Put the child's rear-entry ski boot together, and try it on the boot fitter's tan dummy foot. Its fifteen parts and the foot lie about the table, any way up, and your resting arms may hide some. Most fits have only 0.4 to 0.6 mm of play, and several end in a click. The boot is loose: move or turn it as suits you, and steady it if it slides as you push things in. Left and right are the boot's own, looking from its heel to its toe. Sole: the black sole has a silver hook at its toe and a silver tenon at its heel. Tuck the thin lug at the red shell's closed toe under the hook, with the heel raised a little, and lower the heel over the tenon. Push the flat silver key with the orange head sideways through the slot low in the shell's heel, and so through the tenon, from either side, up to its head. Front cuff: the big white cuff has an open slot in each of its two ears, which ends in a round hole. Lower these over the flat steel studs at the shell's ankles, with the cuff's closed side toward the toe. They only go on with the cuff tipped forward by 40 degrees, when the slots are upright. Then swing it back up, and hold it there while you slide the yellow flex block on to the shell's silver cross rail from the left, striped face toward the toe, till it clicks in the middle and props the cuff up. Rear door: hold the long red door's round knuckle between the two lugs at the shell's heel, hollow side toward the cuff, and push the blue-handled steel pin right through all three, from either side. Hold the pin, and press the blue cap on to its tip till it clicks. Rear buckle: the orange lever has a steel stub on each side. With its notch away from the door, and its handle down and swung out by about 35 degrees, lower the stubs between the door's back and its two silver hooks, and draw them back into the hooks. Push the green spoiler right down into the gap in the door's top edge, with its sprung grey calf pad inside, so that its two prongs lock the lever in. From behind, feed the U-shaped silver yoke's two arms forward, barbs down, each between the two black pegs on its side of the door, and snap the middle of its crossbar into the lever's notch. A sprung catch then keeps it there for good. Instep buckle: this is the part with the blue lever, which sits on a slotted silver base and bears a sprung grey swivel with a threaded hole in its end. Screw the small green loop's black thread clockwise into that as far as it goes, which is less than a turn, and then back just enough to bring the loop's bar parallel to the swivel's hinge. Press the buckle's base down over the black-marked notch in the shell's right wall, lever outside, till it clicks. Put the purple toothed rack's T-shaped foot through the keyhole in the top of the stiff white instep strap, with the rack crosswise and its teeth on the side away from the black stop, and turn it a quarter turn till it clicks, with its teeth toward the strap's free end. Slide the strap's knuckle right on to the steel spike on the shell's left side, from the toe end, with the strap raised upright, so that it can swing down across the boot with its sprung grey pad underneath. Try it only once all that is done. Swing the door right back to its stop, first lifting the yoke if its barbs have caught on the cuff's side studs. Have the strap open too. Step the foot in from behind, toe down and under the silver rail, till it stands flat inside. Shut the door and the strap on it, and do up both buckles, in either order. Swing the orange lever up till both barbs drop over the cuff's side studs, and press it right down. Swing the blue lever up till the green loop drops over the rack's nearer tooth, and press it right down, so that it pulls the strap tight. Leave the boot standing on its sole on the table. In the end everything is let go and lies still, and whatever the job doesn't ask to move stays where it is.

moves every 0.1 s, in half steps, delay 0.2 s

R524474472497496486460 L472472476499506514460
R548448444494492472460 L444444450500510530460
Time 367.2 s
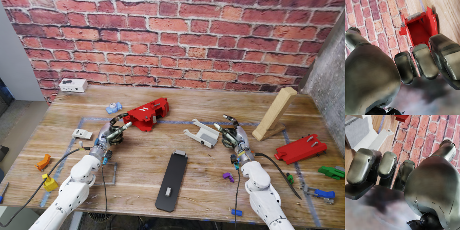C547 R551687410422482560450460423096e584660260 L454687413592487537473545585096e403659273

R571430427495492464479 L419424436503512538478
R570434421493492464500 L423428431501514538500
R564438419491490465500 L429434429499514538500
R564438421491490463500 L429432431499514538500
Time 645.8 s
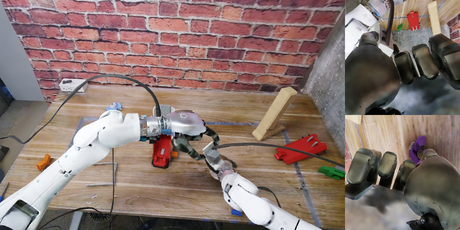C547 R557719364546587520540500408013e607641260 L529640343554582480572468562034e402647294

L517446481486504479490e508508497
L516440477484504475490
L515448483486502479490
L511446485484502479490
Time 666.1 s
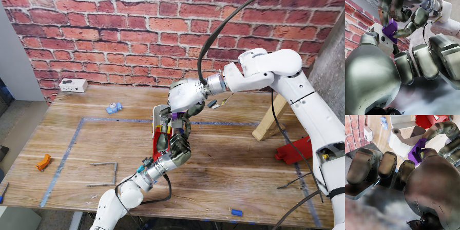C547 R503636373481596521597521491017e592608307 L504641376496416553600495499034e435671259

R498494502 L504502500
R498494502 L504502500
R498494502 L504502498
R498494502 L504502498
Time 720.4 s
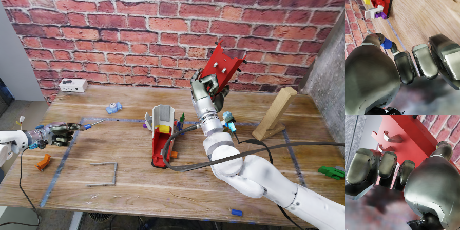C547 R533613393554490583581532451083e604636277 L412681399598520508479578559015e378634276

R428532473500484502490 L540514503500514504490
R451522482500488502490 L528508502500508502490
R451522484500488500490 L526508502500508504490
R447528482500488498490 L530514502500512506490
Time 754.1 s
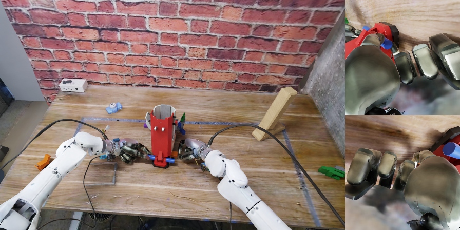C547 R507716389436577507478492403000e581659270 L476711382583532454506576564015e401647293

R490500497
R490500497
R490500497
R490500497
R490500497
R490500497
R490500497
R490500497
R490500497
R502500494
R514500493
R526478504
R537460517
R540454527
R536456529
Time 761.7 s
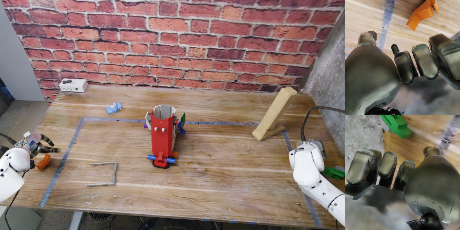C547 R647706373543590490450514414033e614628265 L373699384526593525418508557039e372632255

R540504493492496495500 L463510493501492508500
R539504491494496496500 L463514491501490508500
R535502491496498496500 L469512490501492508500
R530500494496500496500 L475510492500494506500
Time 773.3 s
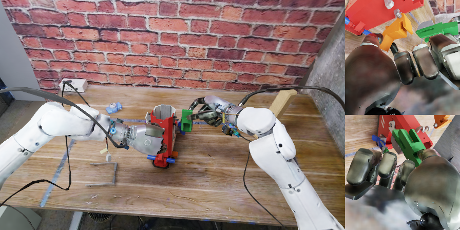C547 R514645385416553511472474407012e590649279 L487667369516572567598494483019e385625296

R494478504504502504491 L503508508500504504490
R498484504 L501502508
R500490504 L499498508e498488504
R502496504 L496496506e496488502
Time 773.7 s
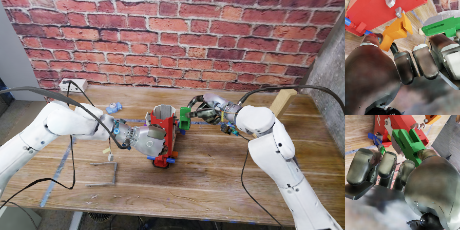C547 R513642385415551512473475407012e589649279 L488669370516573567598496481019e386625298

R502496504 L492496507
R502496504 L493496509
R502496504 L494496506
R502498502 L494496506
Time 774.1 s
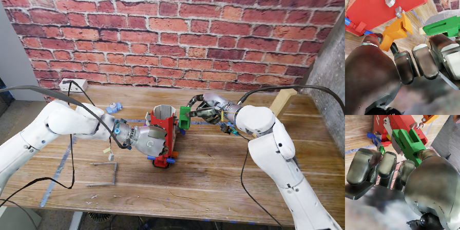C547 R513642385415551512472475407012e589649279 L488669370516573567598496481019e386624298

R502498502 L494496506
L494496506
L494496506
L494496506
L496496506
L498496504
L498498504
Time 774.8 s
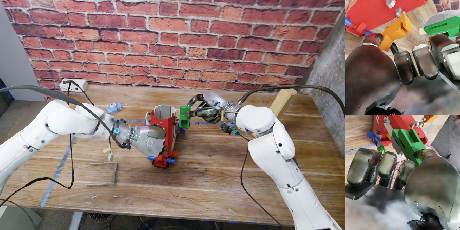C547 R513642385415551512472476407012e589649279 L487668370516572567598496481019e386624299

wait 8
L498502504494500500490
L497502510488500501490
L499502512484500501490
L501502512484500499490
L502500506492500499490e507482518
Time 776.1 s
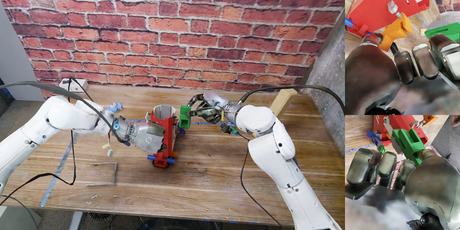C547 R513642385415551512472476407012e589649279 L486669373515577561598495482019e387622301

Le498484506
hold
L500502498
hold
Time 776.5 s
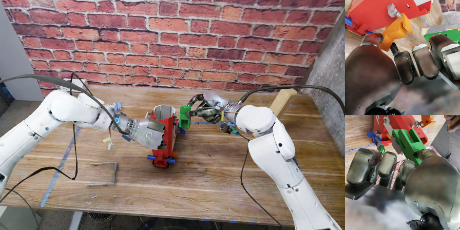C547 R513642385415551512472476407012e589649279 L486669373515579560598494482019e388621303

L502502496
L502504496
L502504496
L502504496
L500502496
L500502496
L500502496
L502502496
L502504498498502500490
L504506500496504498490
L505506508
L503506512
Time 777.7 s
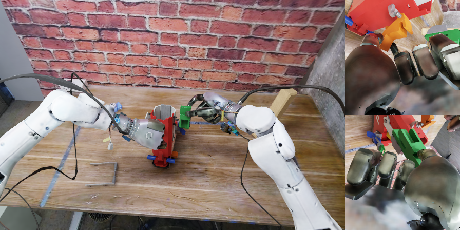C547 R513642385415551512472476407012e589649279 L486669374516579559598494481019e389620304

L503504510e501486508
L505504510e501484510
L503504512
L501504512
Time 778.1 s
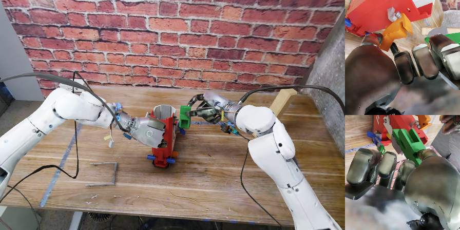C547 R513642385415551512472476407012e589649279 L487670376517579558598493481019e390619305

L502502506
hold
hold
hold
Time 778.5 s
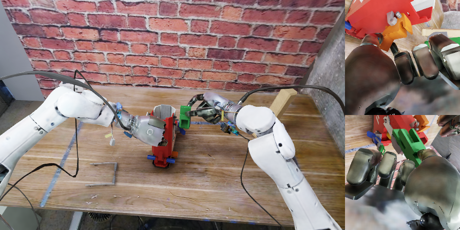C547 R513642385415551512472476407012e589649279 L487670377517580558598493481019e390619306

L504506502504500500490
L504510504508500499490
L502516498508500499490
L498518496508500497490
L498520494508500497490
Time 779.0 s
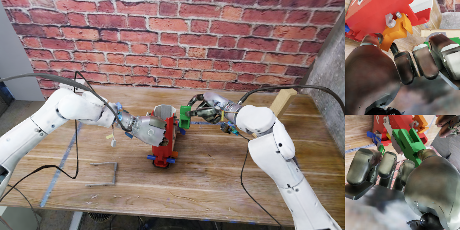C547 R513642385415551512472476407012e589649279 L488671378517577562598494481019e390619305

L496520494508500499490
L498518496508500499490
L498516496510500499490
L498512496
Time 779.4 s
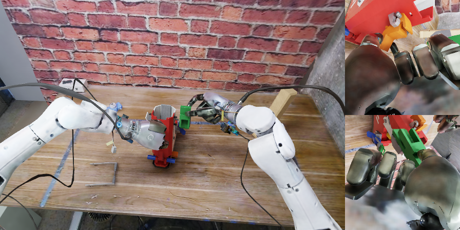C547 R513642385415551512472476407012e589649279 L488674378519571567598493480019e387621302

L496510494
L498504498
hold
hold
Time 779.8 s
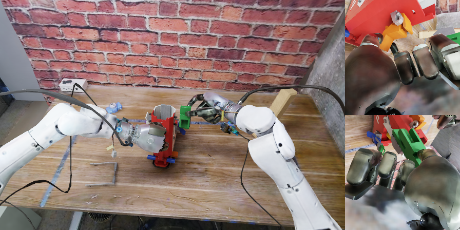C547 R513642385415551512472476407012e589649279 L488675378519569570598494480019e385623298

L498506498510498499490
L498508498520496499490
L498514494524496496490
L499516492526498496490
L499518490524500496490
L499518490524502496490
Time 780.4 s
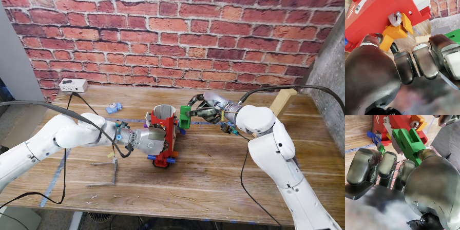C547 R513642385415551512472476407012e589649279 L488676380518555582598495481019e382625292

L500516494524500494490
L502518494522500494490
L500520496524500496490
L498522498524500496490
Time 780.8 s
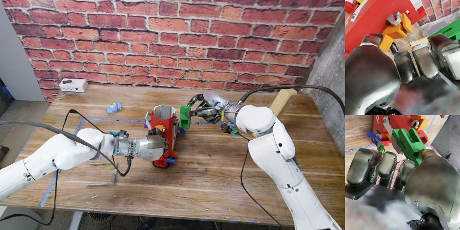C547 R513642385415551512472476407012e589649279 L488676380521539590598495480019e379627287

L498522494512498497490
L496520494
L494520494
L494520494
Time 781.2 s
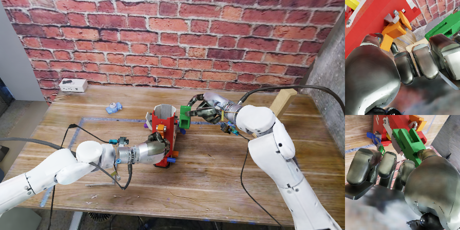C547 R513642385415551512472476407012e589649279 L489676381522528594598494479019e379629283

L494518494
L494518494
L494520494
L494520494
L494518494
L494518496
L496508498
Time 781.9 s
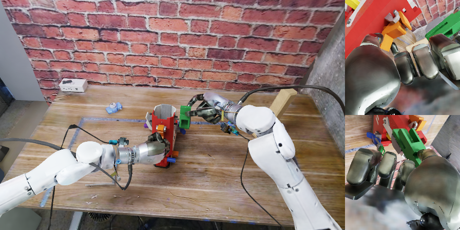C547 R513642385415551512472476407012e589649279 L489678380521529593598495480019e379629283

L496508498
L496508498
L496508498
L496508498
L496506498
L498506498
L498506498
L498506498
L498506498
L498504498
L500500498
L500500496500502500490
L499500492502504500490
L497500492504504500490
L499500492506502500490
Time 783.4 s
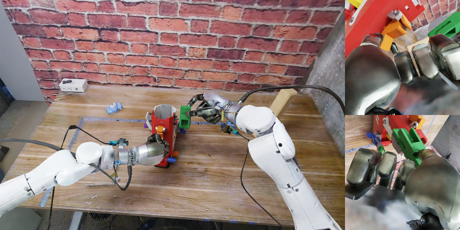C547 R513642385415551512472476407012e589649279 L488678380522528593598495479019e378629282

L500500494
L502500496
hold
hold
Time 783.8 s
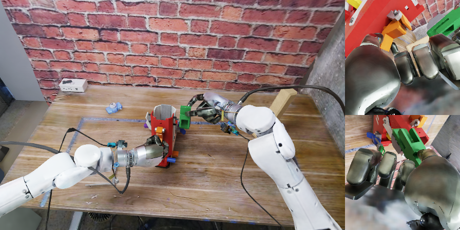C547 R513642385415551512472476407012e589649279 L488678379522526594597495478019e378629281

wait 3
L504500502508502497490
L504502506516502495490
L505502508520500493490
L504502506520500495490
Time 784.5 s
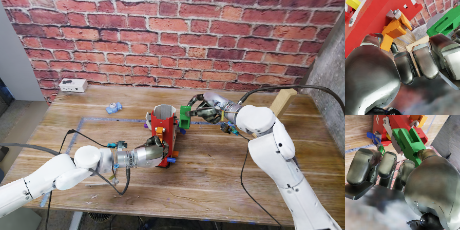C547 R513642385415551512472476407012e589649279 L488678380524518595597496477019e378631280

L504502504524500494490
L504502504527498492490
L502500504516498493490
hold
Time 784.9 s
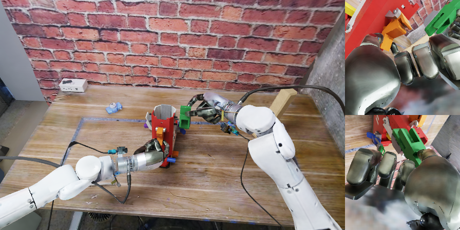C547 R513642385415551512472476407012e589649279 L488679381524503597597497476019e379634278

hold
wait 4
R487482517
R472464532504500500491
R457456539506500500491
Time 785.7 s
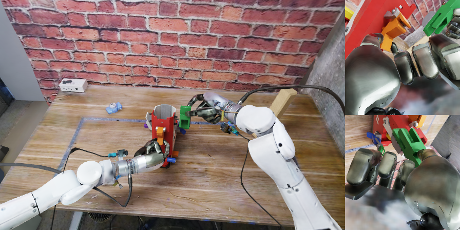C547 R513642386415551512472475407012e588648281 L489679381524501597597496476018e380636278

R447462540
R442480532
R448488526
R455496517
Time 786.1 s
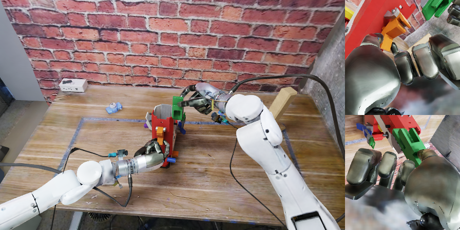C547 R503636394415551514471477407012e583645290 L489679381524501597597495476018e380636278

R473498510
R478502508
R482508507
R482510505
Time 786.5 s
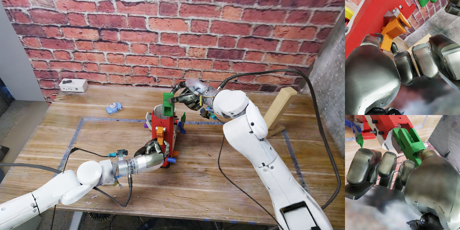C547 R498636396415551514472477407012e579645293 L489679381524501597597495476018e380636278

R482508503
R484506505
R484506503
R486506505e484510499
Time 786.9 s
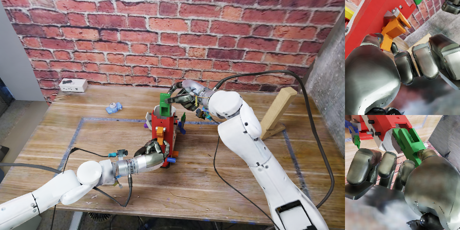C547 R494638397415551514472477407012e576645294 L489679381524501597597495476018e380636278

R488504505e486510497
R488506499
R496504498
hold
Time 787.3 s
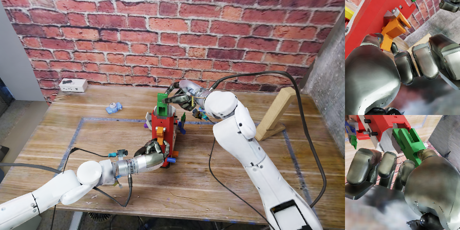C547 R493638397415551514471478407012e574646294 L489679381524501597597495476018e380636278

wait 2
R498512498502500500491
R498522498502502498491
R498528494
R495526490
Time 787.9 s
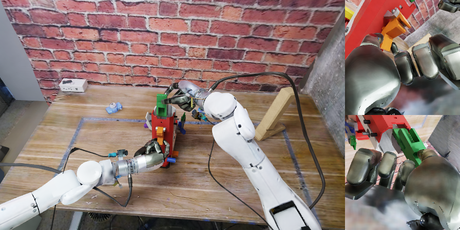C547 R493641397415551515471479407012e574647293 L489679381524501597597495476018e380636278

R498516494
R500516494
R500516494
R500518494
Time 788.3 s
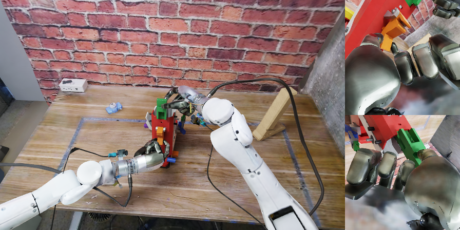C547 R492644396415551515470479407012e574650290 L489679381524501597597495476018e380636278

R500518494
R500516494
R500518494
R500514496
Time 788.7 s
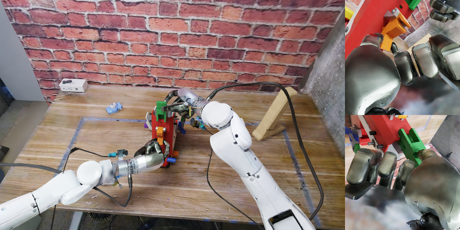C547 R492647396415551515470479407012e573651289 L489679381524501597597495476018e380636278

R500508498
R502504498
R502504498
R502504498
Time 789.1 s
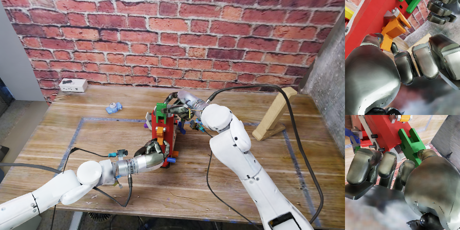C547 R492648395415551515470479407012e573652288 L489679381524501597597495476018e380636278

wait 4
R498506498502500500491
R498512496
R498518494
R500518494
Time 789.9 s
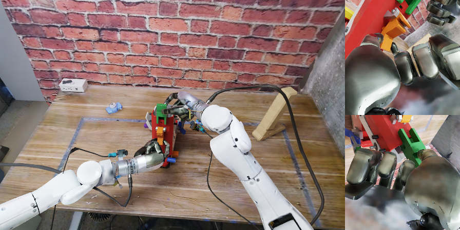C547 R492649395415551516470479407012e574652287 L489679381524501597597495476018e380636278

R500518494
R500520494
R498514496
R498514496
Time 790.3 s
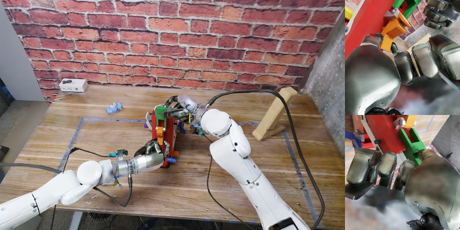C547 R492652394415551516470480407012e574654285 L489679381524501597597495476018e380636278

R498516496
R498514496
R500510498
R500508498
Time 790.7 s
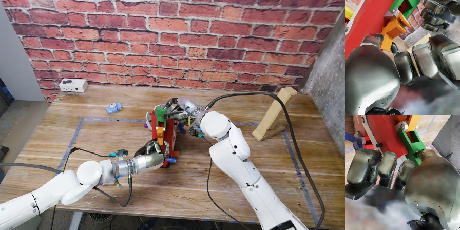C547 R492654394415551516470480407012e574655284 L489679381524501597597495476018e380636278

R500508498
R500508498
R500508498
R500508498
R500506498
R500506498
R500506498
R500506498
R500506498
R500506498
R500506498
R500506498
R500506498
R500504500500500500514 L500500500500500500514
R500502500500500500513 L500500500500500500512
R502500500500500500519 L500500498500500500519
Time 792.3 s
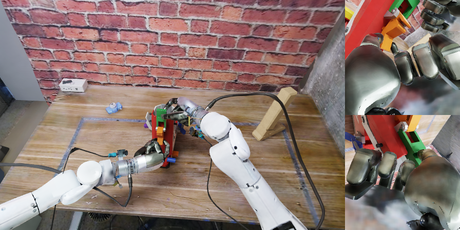C547 R492654394415551516470481406012e574655283 L489679381524501597597495476018e380636278

R504498500500500500510 L500500496500500500510
R518486501500500502505 L503498466496498494505
R530476500500502504500 L507496437491496489500
R538470503 L512500419491498487500
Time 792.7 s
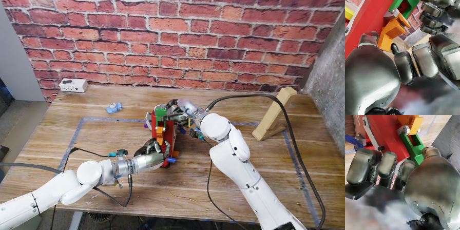C547 R492655393415551515471479407027e575655282 L488678380522501598597494478033e379636276

R546466501500504506500 L513506425485492483500
R552462500498506506500 L513512431476486478500
R556466500497508510500 L498520444475478482500
R550470498497508514500 L479530457473474488500
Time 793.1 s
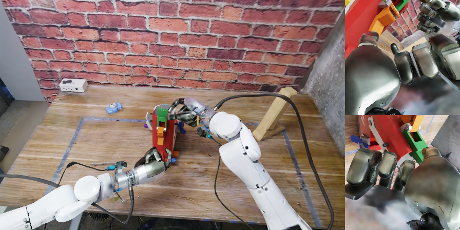C547 R500651391414548515470475408027e577655281 L490677367516508598597480486033e376635271

R546478497495508514500 L457538481478472496487
R542480497495506514500 L444536500482472501487
R530480500497504512500 L452526506488480505494
R524484500497504510500 L453518511492482505500
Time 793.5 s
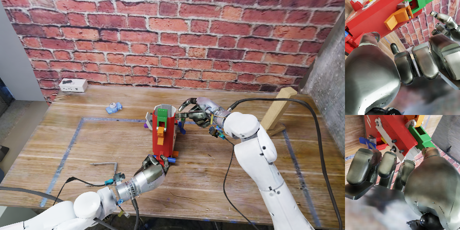C547 R509648390410540516469467411027e579656277 L481684364495524597596475512021e375634266

R518486497497502510500 L443516520492478505500e497498484
R518488495497502512500 L436518525492476507500e497500484
R520488495497502512500 L438510525494476502500
R520490493495502512500 L438506527494476500500
